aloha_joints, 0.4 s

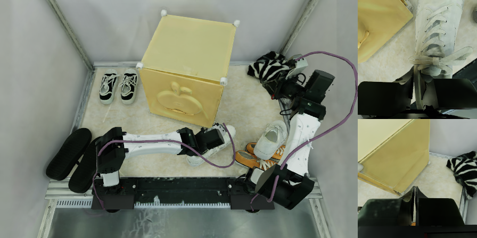R joints -29 66 68 -28 -52 -13, 332 -337 330, 86 43 -27, 40 -90 -16, 0. L joints -76 106 81 -39 -26 -14, 170 -79 118, 54 -29 -79, -74 -61 -29, 8. Camera -172 -5 945, 49 2 -87, 0 -100 -2
[-1.330, 1.844, 1.416, -0.673, -0.458, -0.237, 0.10, -0.506, 1.158, 1.187, -0.492, -0.906, -0.219, 0.00]

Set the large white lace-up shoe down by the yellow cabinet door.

[-1.311, 2.108, 1.770, -0.770, -0.505, -0.371, 0.00, -0.506, 1.158, 1.187, -0.492, -0.906, -0.219, 0.00]
